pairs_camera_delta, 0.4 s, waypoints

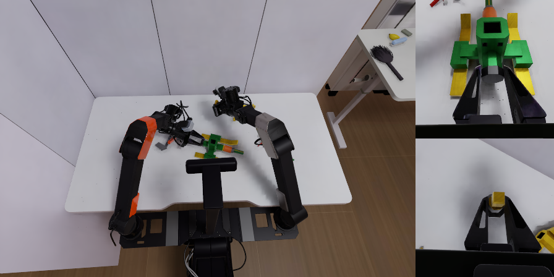R 43 -167 1068, -43 -28 86, 85 -46 27, 20. L -28 14 997, 89 39 22, -26 84 -47, 29. Camera 921, 1 -49 -87

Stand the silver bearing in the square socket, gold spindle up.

R: position x=+0 y=-4 z=-6 rotation rx=+0.7 ry=-0.4 rz=+0.2 grip=-20 | L: position x=+0 y=+0 z=+0 grip=-6
